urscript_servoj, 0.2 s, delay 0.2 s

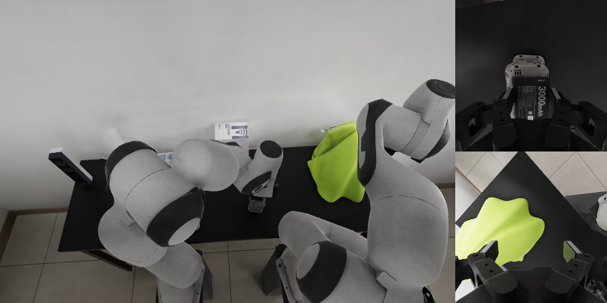R joints -26 -44 -14 -148 -10 106 55, 241 -461 351, 2 -2 -100, -72 70 -3, 85. L joints -33 -2 -19 -153 3 148 90, 254 -88 106, 0 6 -100, 16 99 6, 46. Camera -169 33 1129, 52 -1 -85, -6 -100 -2
servoj([-0.4603, -0.7668, -0.2474, -2.5832, -0.1820, 1.8545, 0.9653]) # right
rq_move(0) # right
servoj([-0.5843, -0.0352, -0.3274, -2.6656, 0.0446, 2.5824, 1.5720]) # left
rq_move(118) # left

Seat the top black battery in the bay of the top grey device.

servoj([-0.5836, -0.0151, -0.3274, -2.6630, 0.0553, 2.5967, 1.5630]) # left
rq_move(239) # left
